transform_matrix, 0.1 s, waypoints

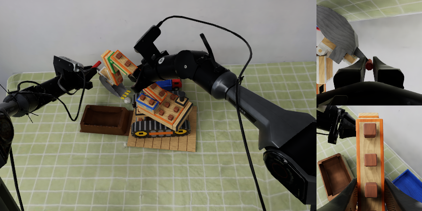R 445 91 209, 43 65 -62, 84 -54 1, 31. L 535 261 125, 76 -55 -34, 54 83 -13, 12. Camera 13 -3 711, 54 5 -84, 1 -100 -5
right matrix: 0.330 0.840 0.431 0.445 0.529 -0.542 0.653 0.091 0.782 0.013 -0.623 0.209; gripper: 0.031
left matrix: -0.356 0.542 0.761 0.535 0.089 0.831 -0.550 0.261 -0.930 -0.128 -0.344 0.125; gripper: 0.012

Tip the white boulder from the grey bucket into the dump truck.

right matrix: 0.363 0.835 0.413 0.444 0.545 -0.550 0.632 0.090 0.755 -0.004 -0.655 0.189; gripper: 0.027
left matrix: -0.348 0.547 0.761 0.535 0.089 0.828 -0.554 0.261 -0.933 -0.125 -0.337 0.125; gripper: 0.007
